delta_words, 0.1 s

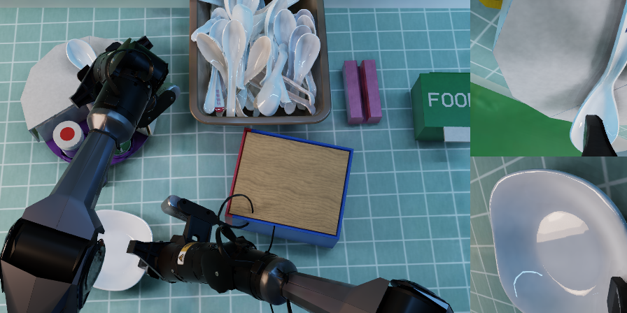R -138 1005 179, -62 77 15, 75 64 -20, 2. L -210 900 456, -40 82 40, -71 0 -71, 31. Camera 1034, 0 94 33, 100 0 0

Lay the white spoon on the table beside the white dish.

R up 1 away 2 tipaway 0 close 2 L right 0 close 1
